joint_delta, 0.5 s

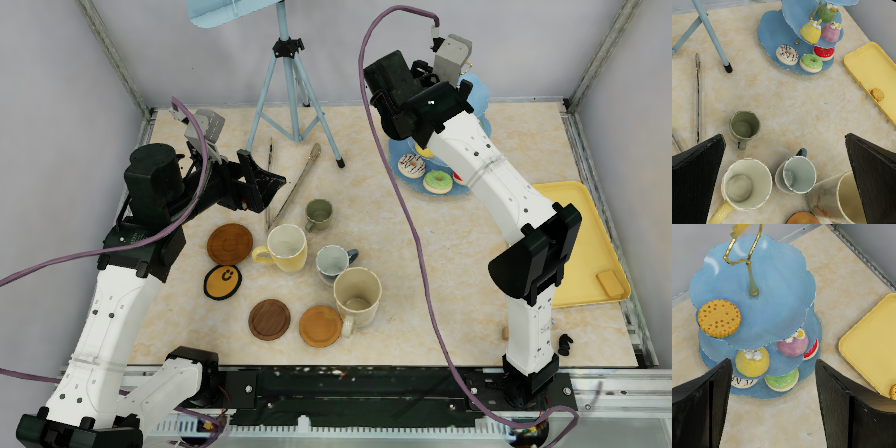R joints 36 114 126 -64 63 47, 455 -157 306, 74 -56 -37, -60 -80 2, 59. L joints -12 54 63 -25 28 -14, 290 165 325, 75 -62 -25, -52 -77 37, 89. Camera -160 12 950, 49 4 -87, 1 -100 -4

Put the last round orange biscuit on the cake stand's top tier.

R495419359379507693500
